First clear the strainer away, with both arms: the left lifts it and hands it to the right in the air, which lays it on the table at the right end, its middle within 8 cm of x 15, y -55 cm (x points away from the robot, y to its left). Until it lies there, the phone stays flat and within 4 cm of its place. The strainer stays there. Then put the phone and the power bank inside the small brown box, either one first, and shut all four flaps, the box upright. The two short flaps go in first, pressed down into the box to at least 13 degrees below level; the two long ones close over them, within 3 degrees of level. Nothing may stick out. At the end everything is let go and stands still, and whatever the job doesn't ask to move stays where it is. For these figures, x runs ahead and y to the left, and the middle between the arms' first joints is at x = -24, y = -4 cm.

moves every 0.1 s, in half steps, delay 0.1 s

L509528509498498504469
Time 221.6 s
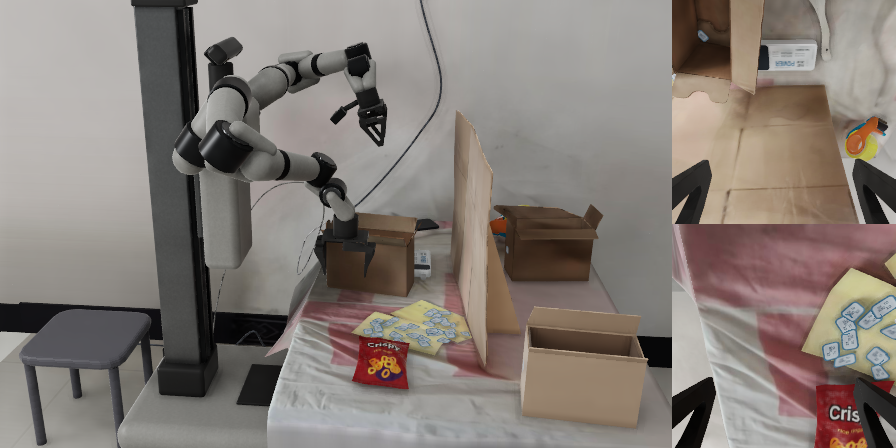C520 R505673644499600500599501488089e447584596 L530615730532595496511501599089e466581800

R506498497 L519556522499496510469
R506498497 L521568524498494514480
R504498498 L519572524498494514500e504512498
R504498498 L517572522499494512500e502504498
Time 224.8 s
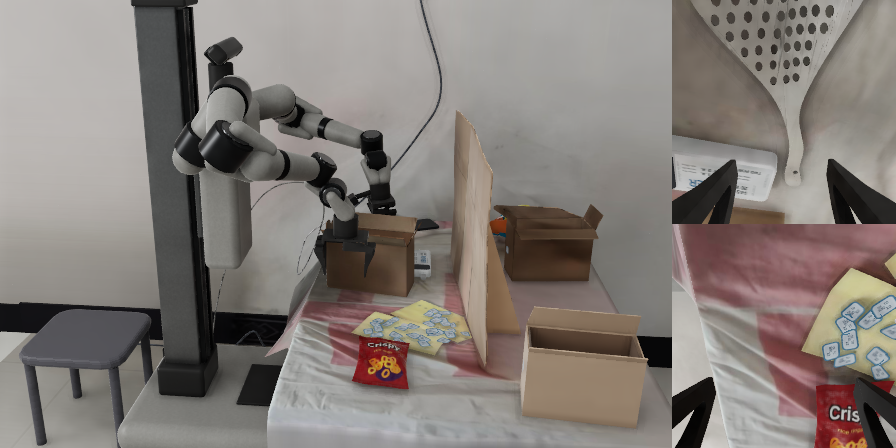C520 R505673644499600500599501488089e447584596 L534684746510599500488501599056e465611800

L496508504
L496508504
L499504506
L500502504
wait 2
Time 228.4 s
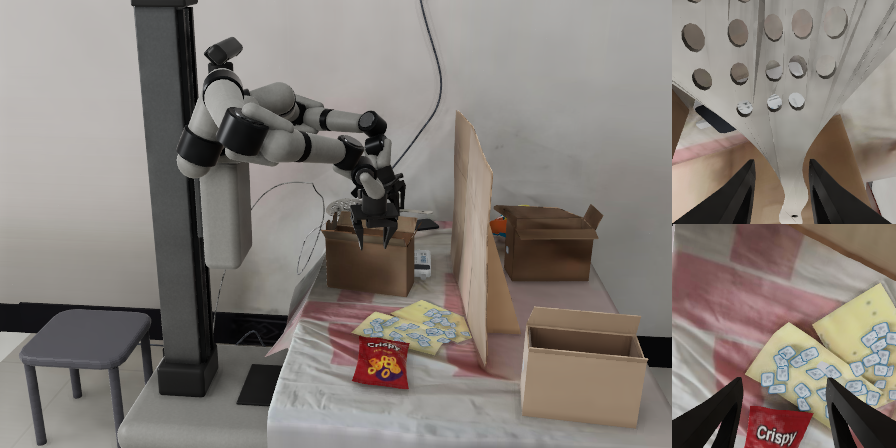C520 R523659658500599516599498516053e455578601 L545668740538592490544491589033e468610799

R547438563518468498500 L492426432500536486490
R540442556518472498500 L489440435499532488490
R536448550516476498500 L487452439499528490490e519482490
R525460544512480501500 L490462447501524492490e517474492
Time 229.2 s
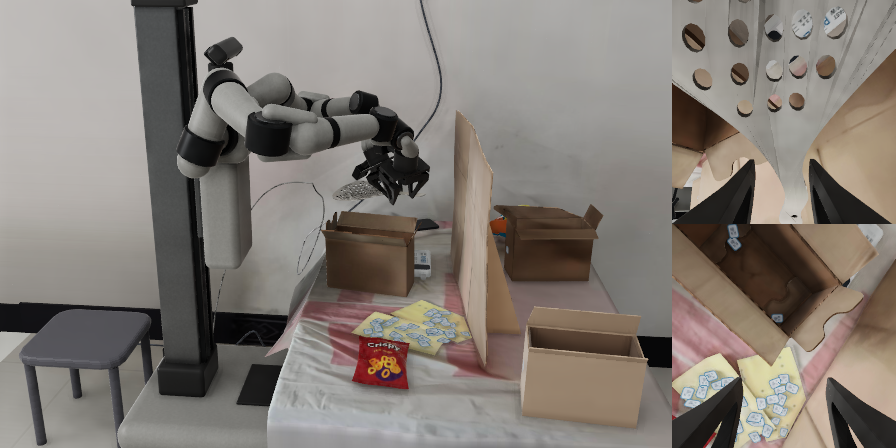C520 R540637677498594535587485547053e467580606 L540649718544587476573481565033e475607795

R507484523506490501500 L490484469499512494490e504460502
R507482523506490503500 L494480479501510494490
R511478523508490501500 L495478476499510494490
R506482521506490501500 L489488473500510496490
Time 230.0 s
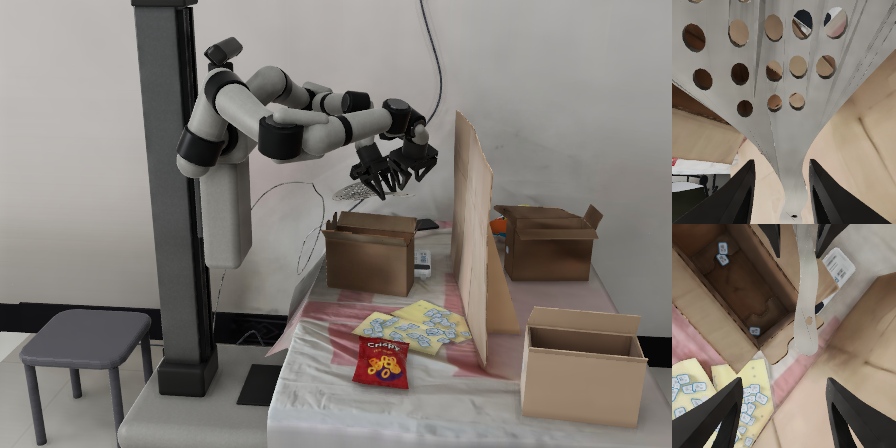C520 R544630683495591540580480556053e472582610 L535646708544584469581478554033e478600793

R501492510504496504500 L495494489500504498490
R499492510502496502500 L494496487e498474500
R499492512502496502500e505484509 L497496488500504498490e498468498
R499494508e503482510 L501490494
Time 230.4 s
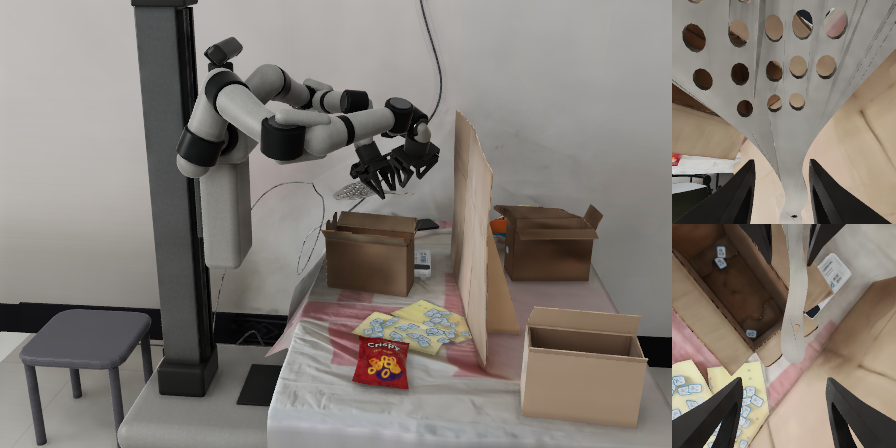C520 R545629685494591542579479557053e473583610 L534645706543584468583478552033e478597793

R501494506 L511490505
R497498506 L504496500
R497500506
R497500506 L504498500
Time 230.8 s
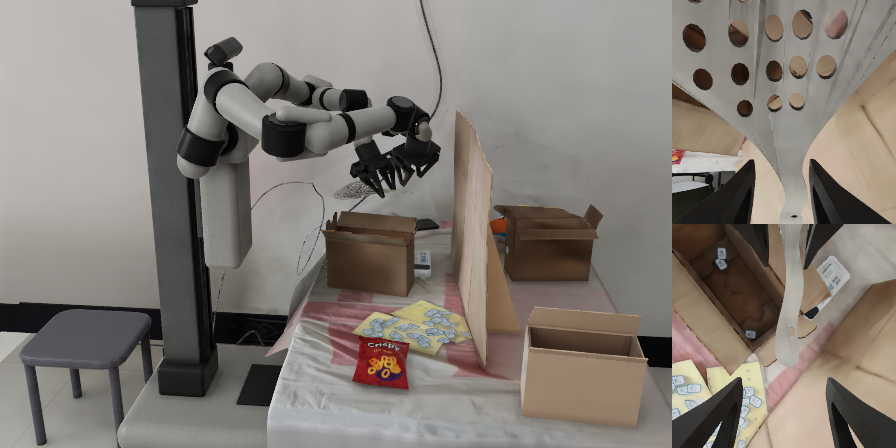C520 R545628685493591542579479558053e474582611 L534644706544584468582476551033e478595793

R499498506
R500498504
hold
hold
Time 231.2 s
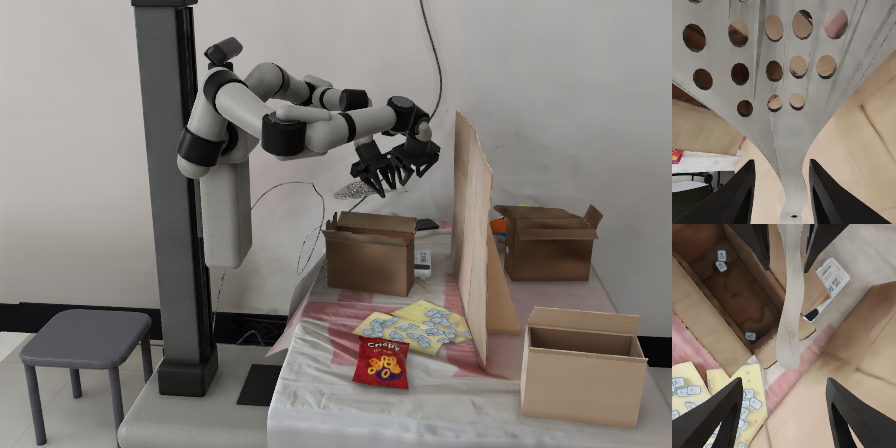C520 R545628685493590542579479557053e474581611 L535644706544584468582476552033e478595793

hold
hold
R497520512
R496536523
R495542525
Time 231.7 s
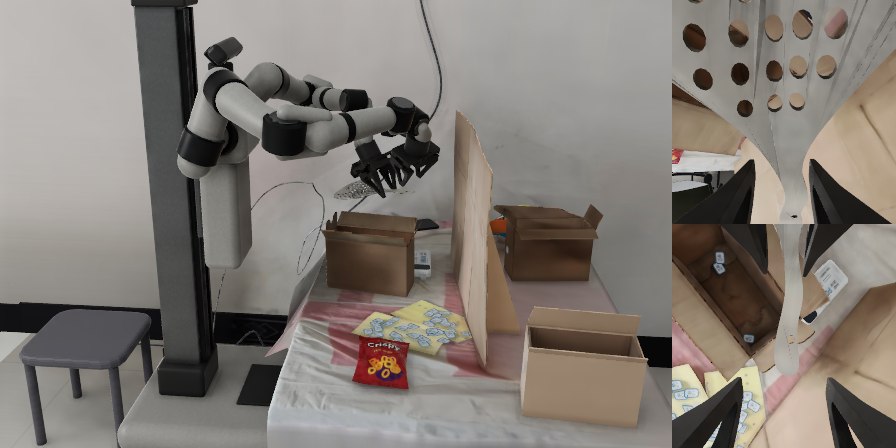C520 R545630687493590543579479558053e474582612 L535644706544584468582476552033e478595792

R498536518
R498528514
R497522512
R499518508
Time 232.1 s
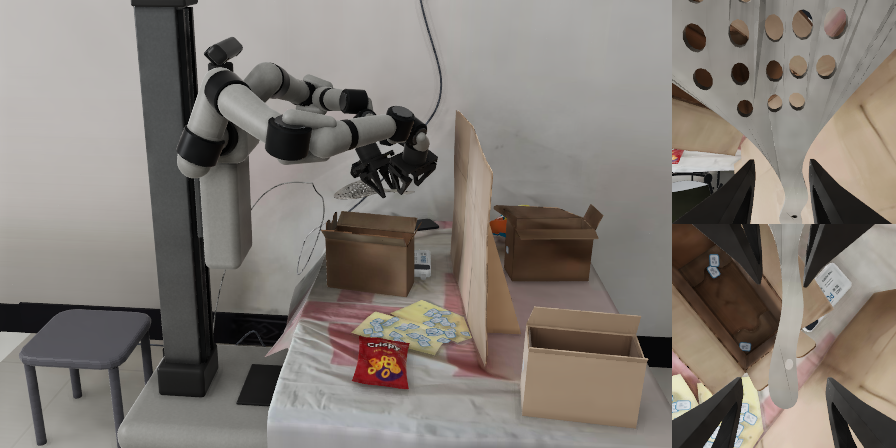C520 R545635690493590543579479558053e476584613 L535644706544584468582476552033e478595792

R499518506
R499516506
R498514504
R500514504
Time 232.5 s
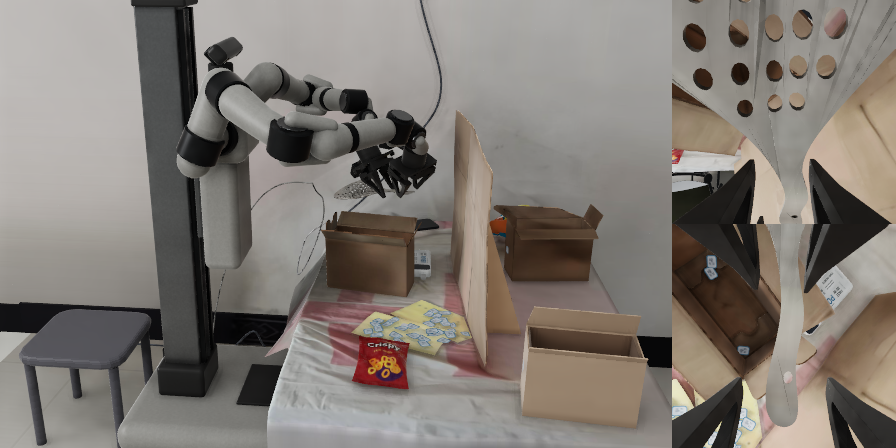C520 R544638692493590543579479558053e477585614 L535644706544584468582476552033e478595792

R500514504
R498516504
R498512500
R500506498500500500460
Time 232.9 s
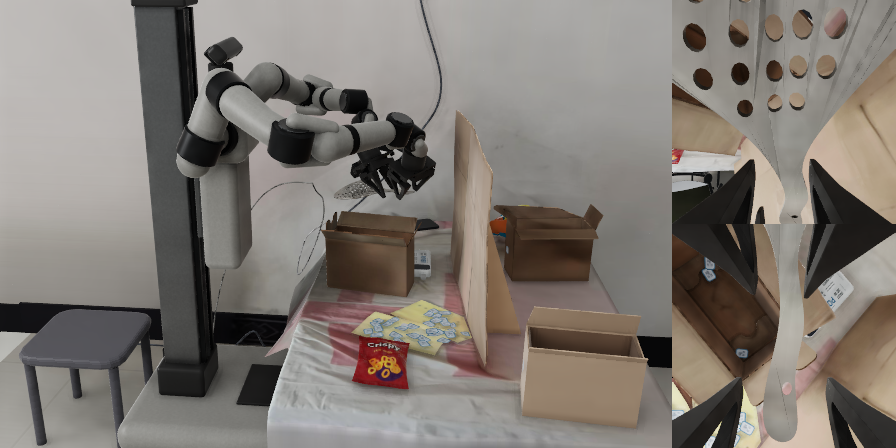C520 R544640693493590543579479558053e477586614 L535644706544584468582476552033e478595792

R502504498500500500460
R502504498500502500460
R500502498500502500478
R502502498500500500478
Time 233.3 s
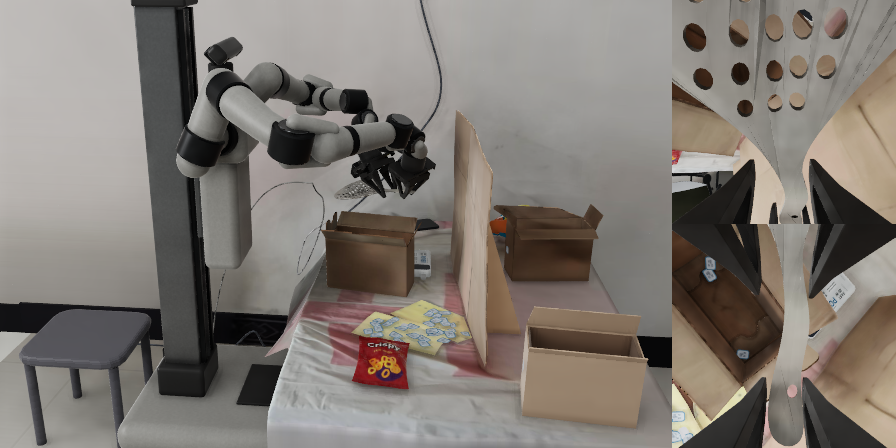C520 R544640693492590543579479558022e477586614 L535644706545584468582476552033e478595793

R502502500500500500478
hold
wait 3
L498498500498500500530
L500498500498500500530
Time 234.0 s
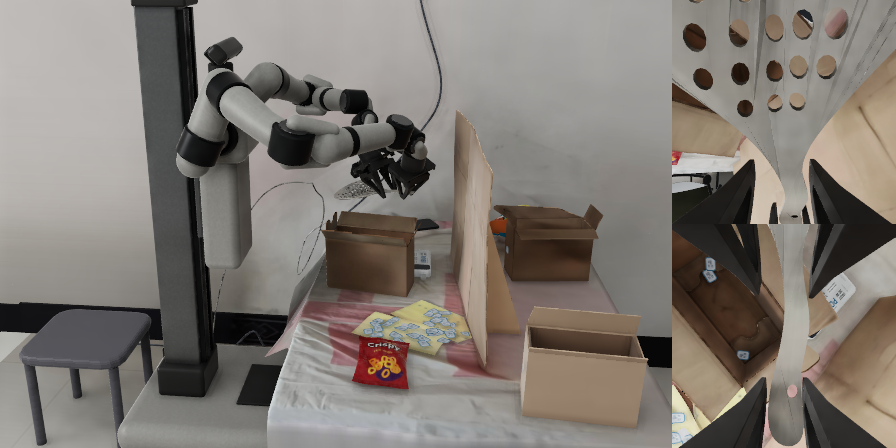C520 R544641693492590543579479558022e477587614 L535644706545584468582476552034e478595793

L500498500500500500527
R498496500 L498502500500502500508
R498496500
hold
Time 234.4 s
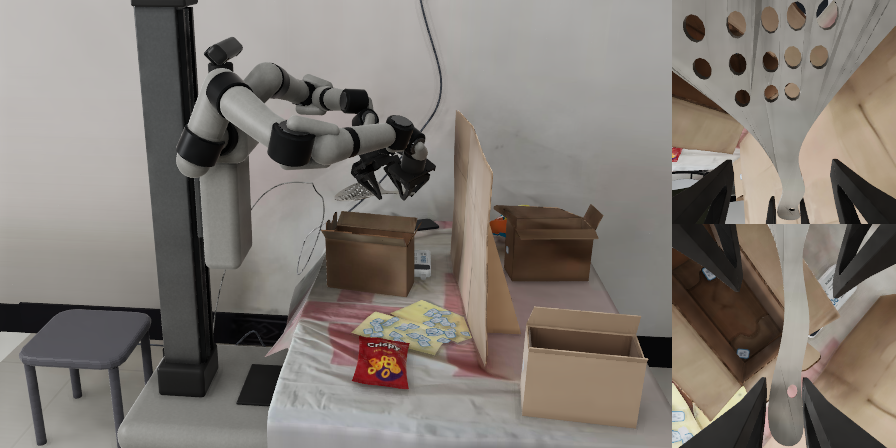C520 R544641693493590543579479558022e477587614 L535644706544583467582477552061e478595793

hold
L489476513
L476450523
L469434528
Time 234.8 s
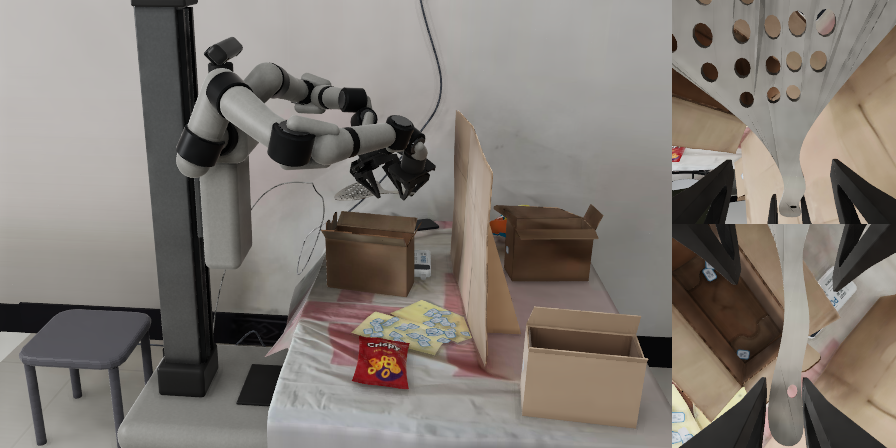C520 R544641693492590543579479558022e477587614 L534641707544584467582477552061e476592794

L482458518e469434510
R498522486504514504490 L512482533503488508500
R499544472509528507490 L534494549502478516500
R499542472507524505490 L535494544501480510500
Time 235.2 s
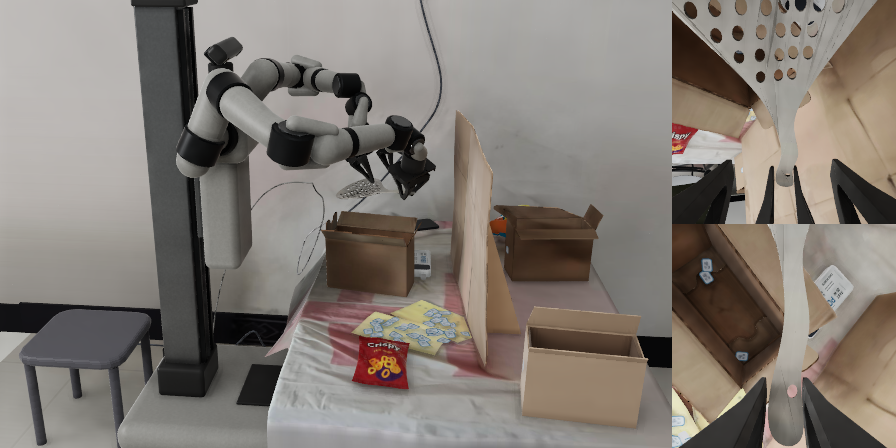C520 R544642692494589546582478553022e476587613 L532634713543585469581479555061e471581796

R491534459505522506490 L529500541499482508500
R489518453508524503490 L528510549498478514500
R491512453506524503490 L535512559499476512500e494482497
R491516437504528504490 L525512560501476510500e488480499
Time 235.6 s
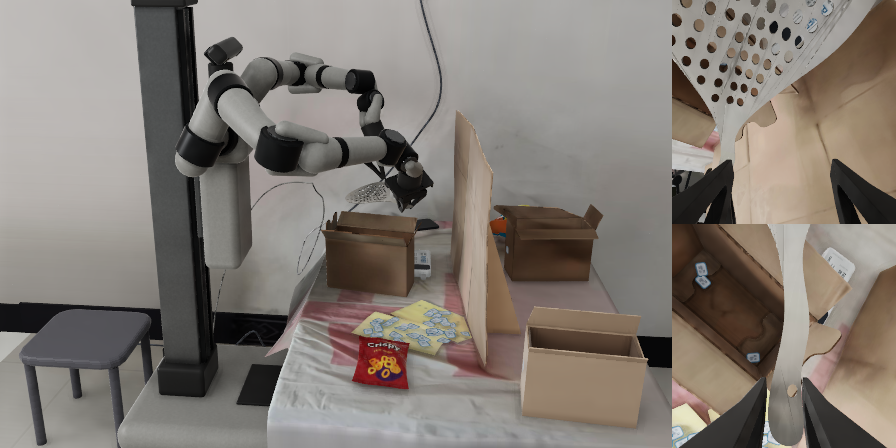C520 R543647685499586551590479538022e470588607 L538635722540588475573486566061e470579796

R481514436506528503490 L517514563499476512500
R481512438504524504490 L519514562499476510500
R482512430502526504490 L515520567499476510529
R478508432504528502490 L509526565497476510529
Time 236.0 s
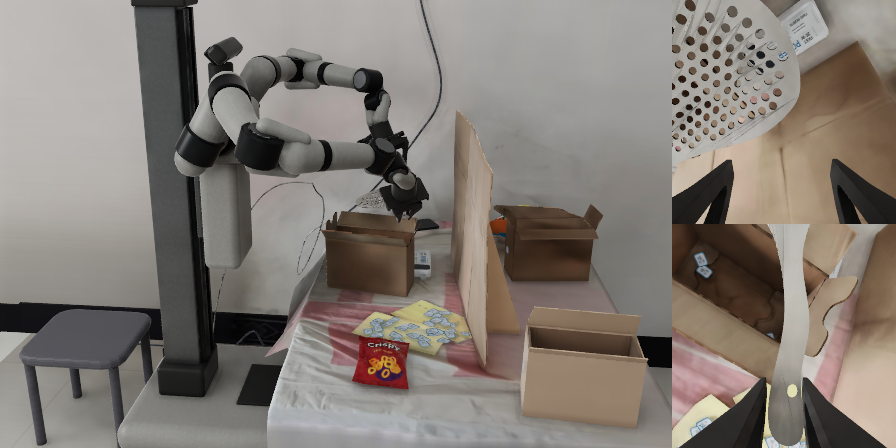C520 R540649673506584553596480521022e461585602 L542638734537591481563491577066e468577796

R476508432504526502490 L510528569499474510518
R480510428504526502490 L507534566499474510500
R478508432504526502490 L509540563499476508500
R475508434504526504490 L508548568499474510500
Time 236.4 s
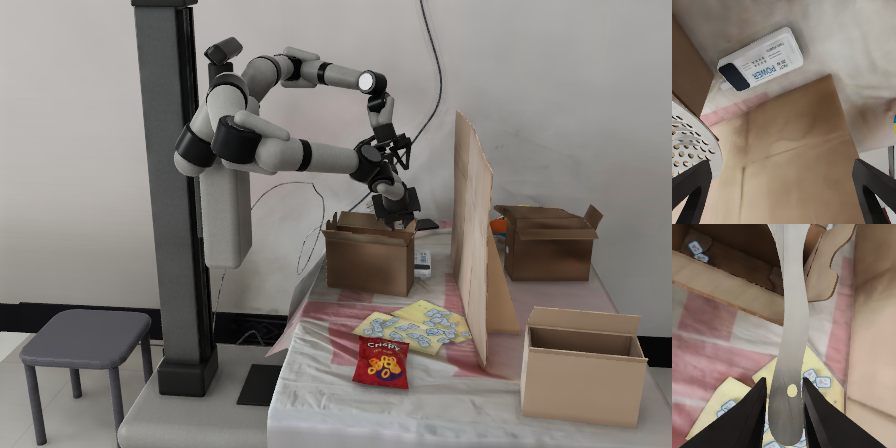C520 R536651660515583554598481502022e451581598 L544643746534593486551495586088e465576797

R483504460504516502490 L503532544499484506500
R483504460504516500490 L504534540499484506500
R481504454504520500490 L509542545499480506500
R473508439504526502490 L511554559499476508500
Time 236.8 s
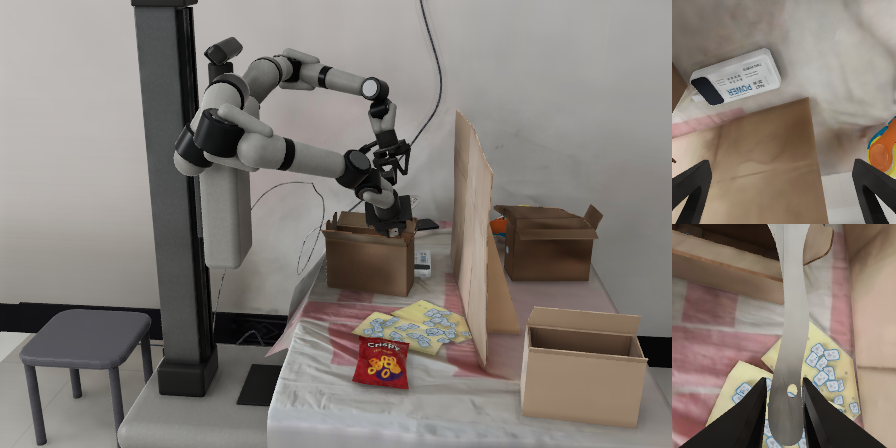C520 R533651651521581555598482488022e444577596 L546649756532594489539497592088e464577798

R485506453502518502490 L502540536499486506500
R481504460502516502490 L504538534499486506500
R481504456504518500490 L507546542499480506500
R473508437504526500490 L510556555499476506500
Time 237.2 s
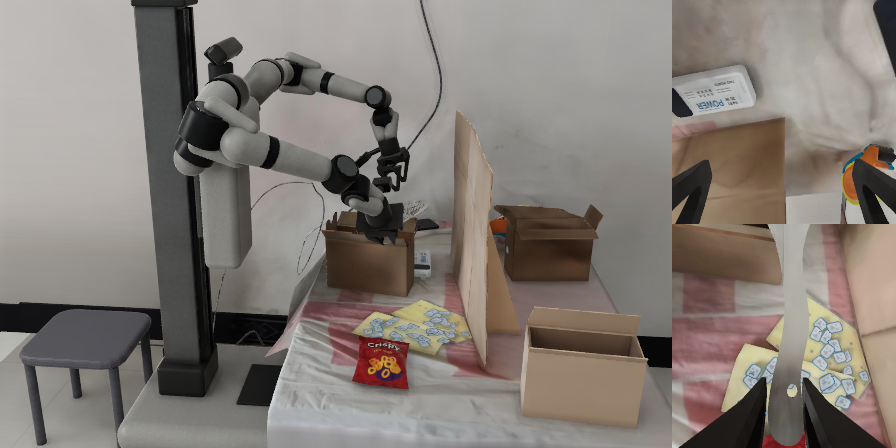C520 R529652642527580553595484475022e437574596 L548657765529595492528499596088e465580798

R483506456502518500490 L502542532499486506500
R483508458502516502490 L503540530498486504500
R483506456504520502490 L506546540498480504500
R473512439504526502490 L508558553499474506500
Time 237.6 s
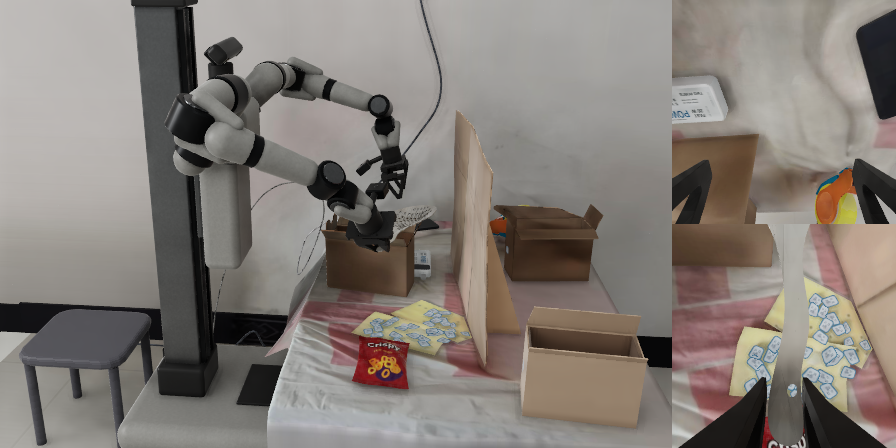C520 R525653633534579551591485462022e431570596 L549665772526596495516501599088e466583799

R483510454500518500490 L502542532501484506500
R483512456500518500490 L503538526498486504500
R481514452504522500490 L506542536498482504500
R471520439504526502490 L506554554498476504500
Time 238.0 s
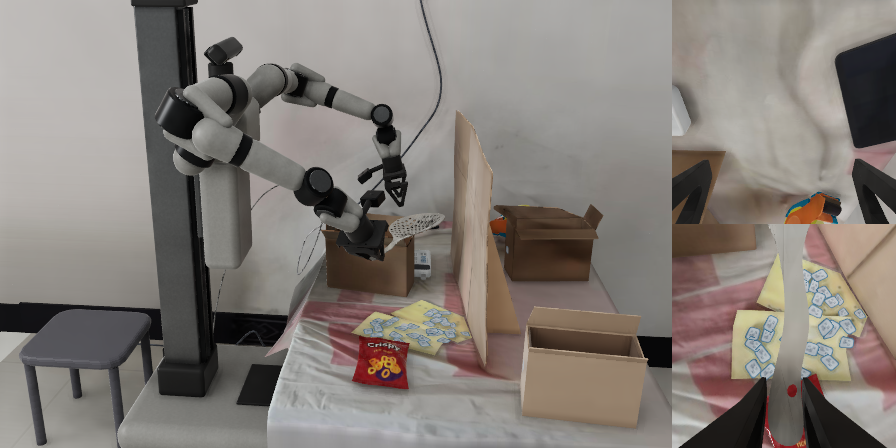C520 R522655624540578548586487450022e427568597 L550674780523597498504501600088e468588798

R483514452500518502490 L498542532498484504500
R483514460500518502490 L499538528498484504500
R481518454502522500490 L502542540498480504500
R471528441502526502490 L502550558500474504500
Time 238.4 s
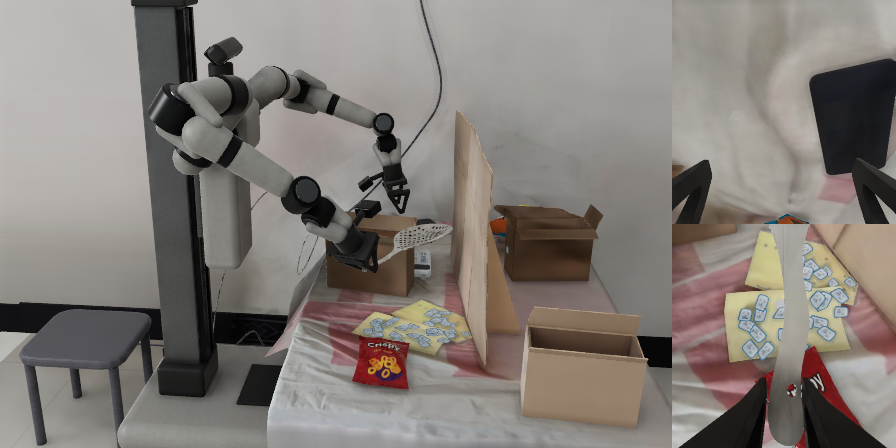C520 R518658615545578544578489438022e424567598 L550682788521598500491502600088e470592798

R479518452500518502490 L492540535500484504500
R482516462502516502490 L493536531498486504500
R479522454502522500490 L494536541498480504500
R469532441500528502490 L491542561498474504500
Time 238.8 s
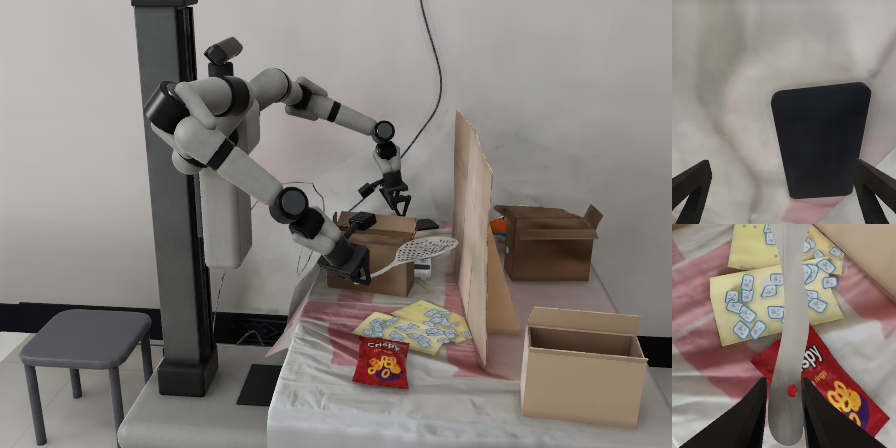C520 R514662607550577539569491428022e422566598 L550689797518598503478501598088e471597797

R475522456500518502490 L486534538498484504500
R481518460502518502490 L493518509
R476526450502524502490 L503504492
R470534443500526504490 L506498495
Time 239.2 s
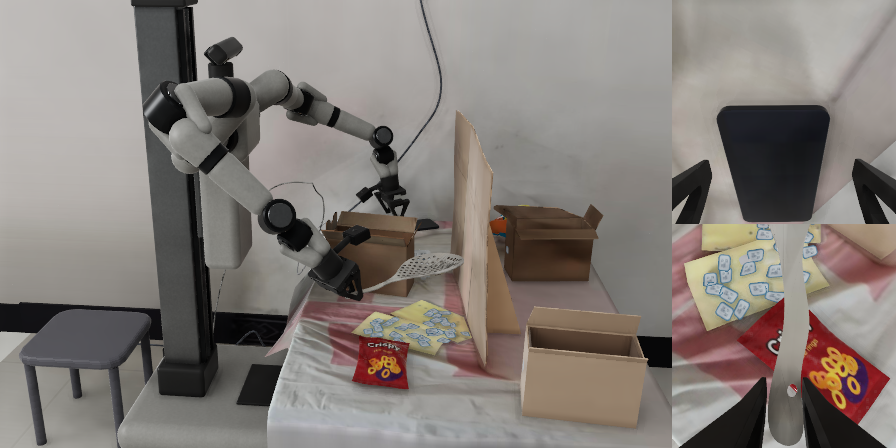C520 R510666598554578532558493419022e422566598 L547695805514599505469499595088e472600797

R469534441500526504490 L504498498
R475530438502530502490 L504498498
R476530446502526502490 L504498498
R476534448502526502490
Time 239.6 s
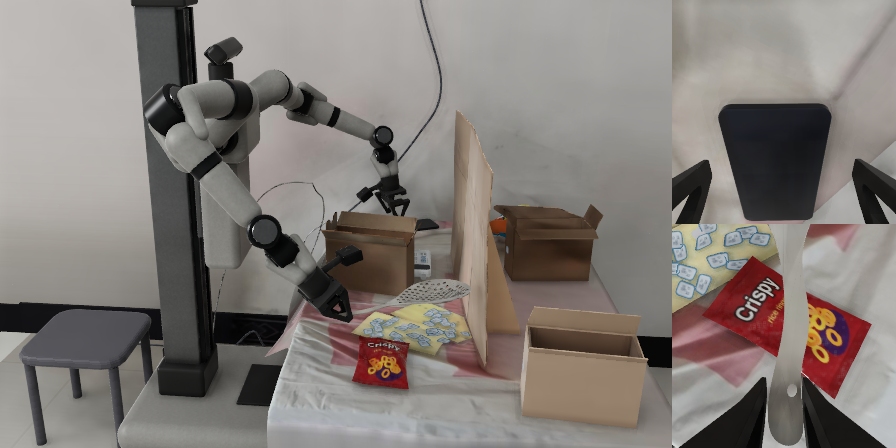C520 R504672586558579522541496409022e422568598 L547695805515599505469500595088e472600797

R481534442500530502490
R485530451500524502490
R485534455502524504490
R486538447502528502490
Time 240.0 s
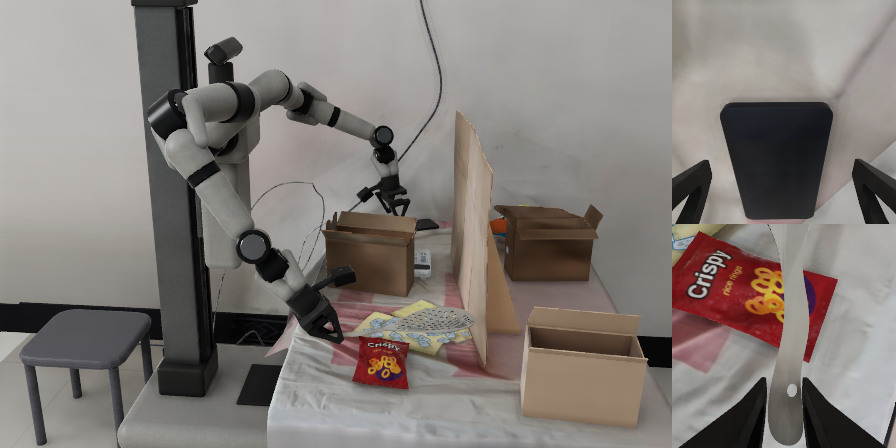C520 R501678576560579512523498403022e424570597 L547695805515599505469500595088e472600797

R489532453500524502490
R489534457500524502490
R490540451502528502490
R489536455500524502490
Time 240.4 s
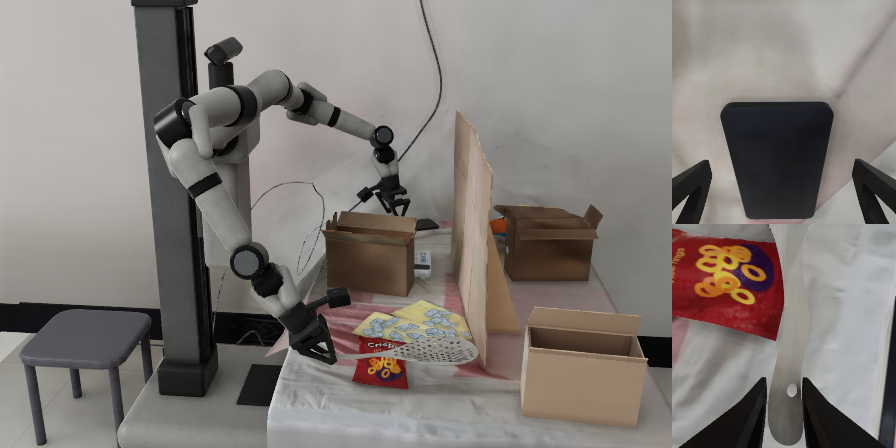C520 R498685566560580503505500400022e427575595 L547694805515599505469500595088e472600797

R489540457500524504490
R493546455502530502490
R494540462500524502490
R492546485500510504490
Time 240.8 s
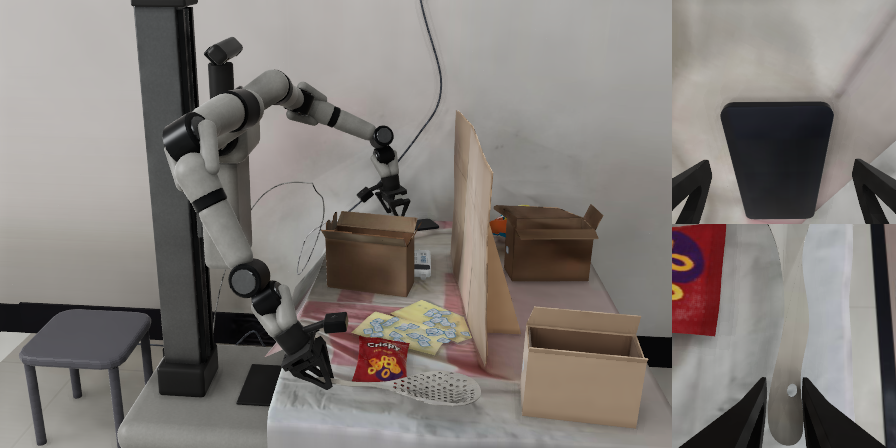C520 R496693557558581493486501401022e431581594 L547694805515599505469500595088e472600797

R501550492
R503544494
R498536504
R502516502500498498533
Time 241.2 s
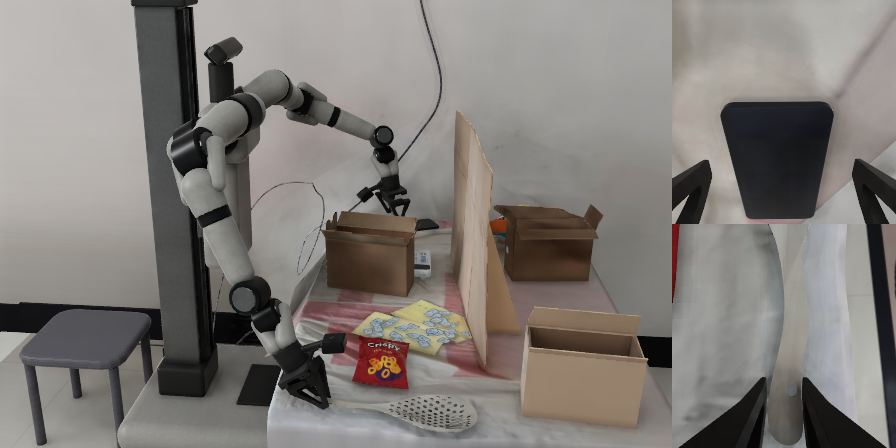C520 R495701555556582491483500401022e434587593 L547694805515599505469500595088e472600797

R500510502500498500533
R500504502500498500529
R502502500500500500509
hold
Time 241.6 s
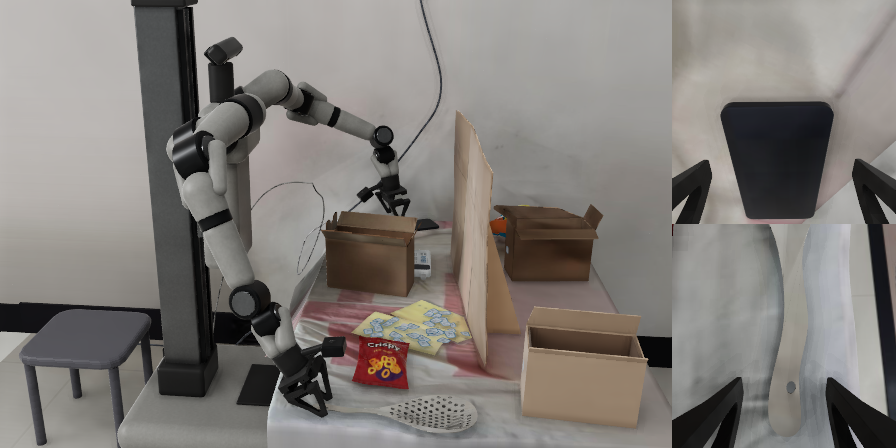C520 R495702555557582491483500401053e435589593 L547694805515599505469500595088e472600797

hold
hold
R494482501
R488468501
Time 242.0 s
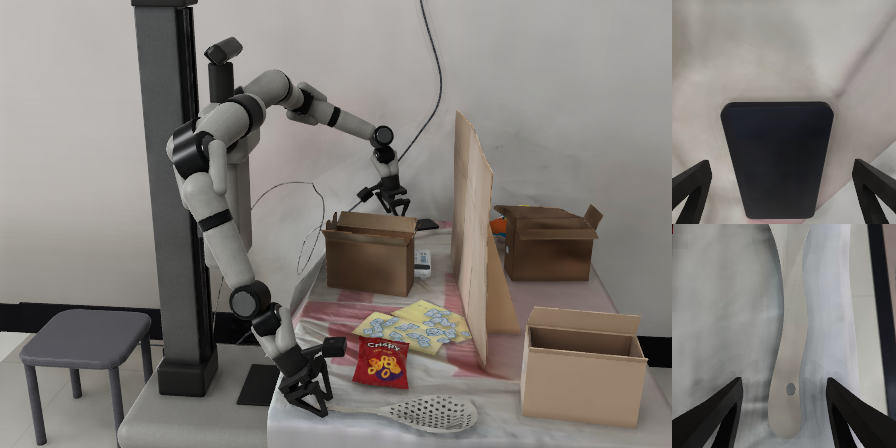C520 R495702555557582491483500401053e434588593 L547694805515599505469500595088e472600797

R488462503
R488464497
R490474501
R490480503
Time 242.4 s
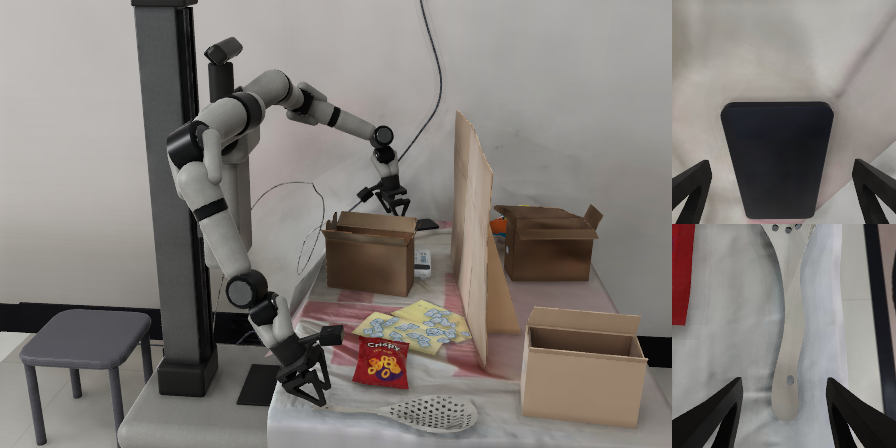C520 R494696555558581490483500401053e432584593 L547694805515599505469500595088e472600797

R492484503
R492488503
R494490503
R492490503
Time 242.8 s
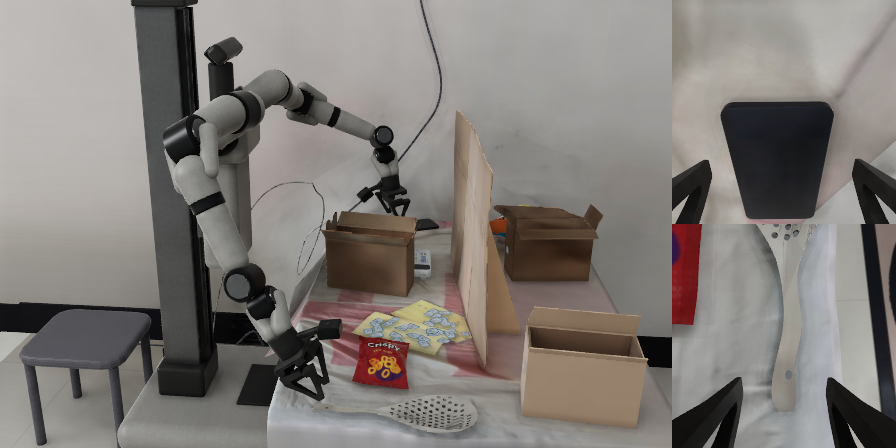C520 R493693555558581490483500401053e431581594 L547694805515599505469500595088e472600797

R492490505
R492490505
R494494505
R496498504
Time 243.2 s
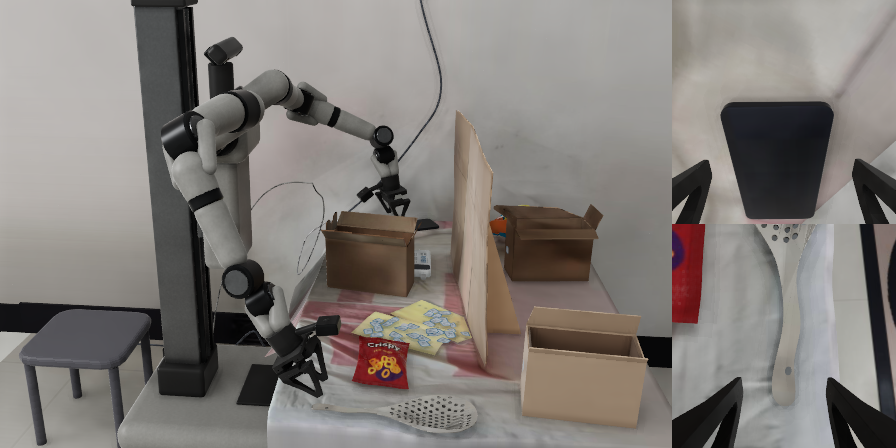C520 R493691555558581490483500401053e430580594 L547694805515599505469500595088e472600797

R496500504
R496500504
R496500504
R496500504
R498500504
hold
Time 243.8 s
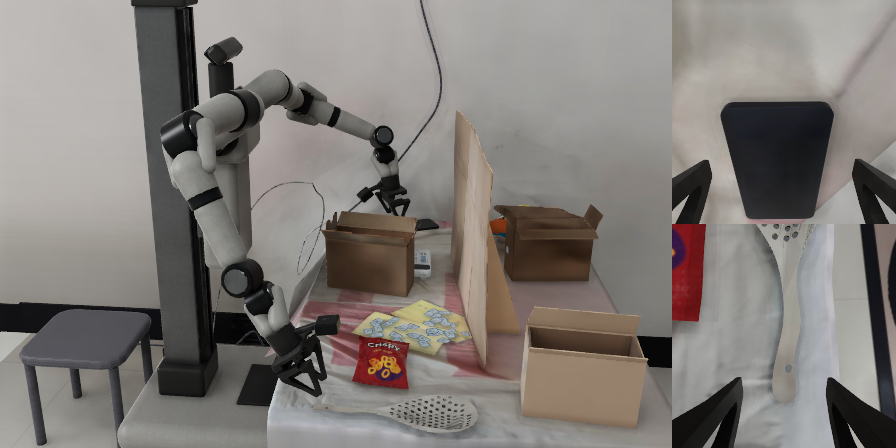C520 R492691555558581490483500401053e430579594 L547694805515599505469500595088e472600797

hold
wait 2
R500500500480472504500 L502516498
R500500500464450506500 L502528498
R500500498462448504500 L503530494
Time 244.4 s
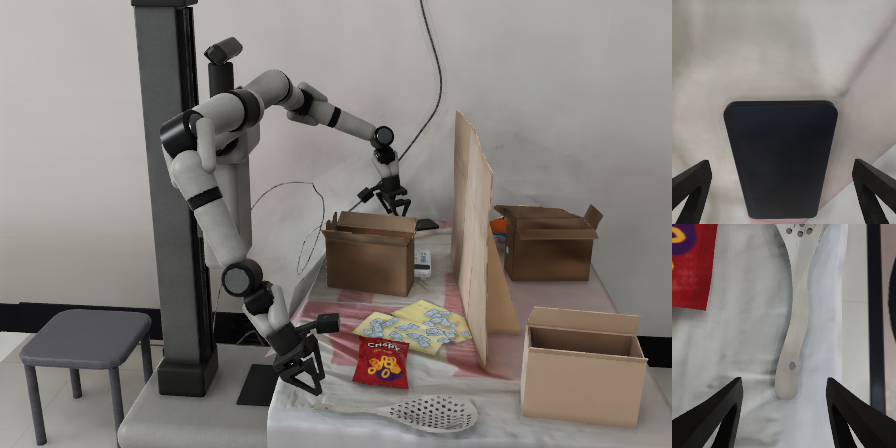C520 R492692557556582492497493400053e429579594 L548695804516599505469500595088e473601796

R501496490472466501500 L494526501
R503498492466456504500 L496520504
R504500496458444505500 L501516506
R506500495458444505500 L501516508
